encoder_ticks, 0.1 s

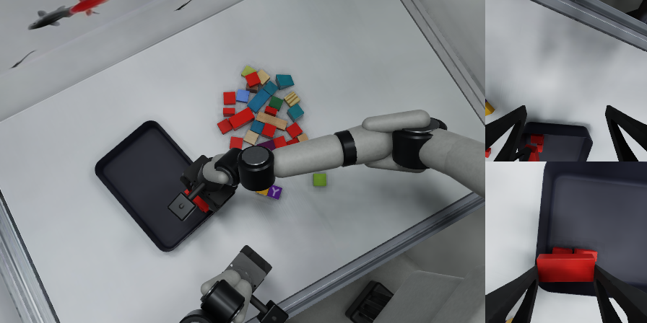R joints -37 8 -52 -87 -16 50 -62, 479 110 77, 1 42 -91, 100 0 1, 58. L joints -4 74 -8 -141 -24 -51 -93, 301 190 126, -3 2 -100, -2 100 2, 89. Camera 345 118 1041, 12 -13 -98, -75 -66 0
1624,2138,1456,1057,1864,2612,1341,58,2002,2889,1957,449,1778,1469,995,89

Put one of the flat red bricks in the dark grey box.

1640,2057,1489,1127,1853,2607,1366,53,2002,2889,1957,449,1778,1469,995,89
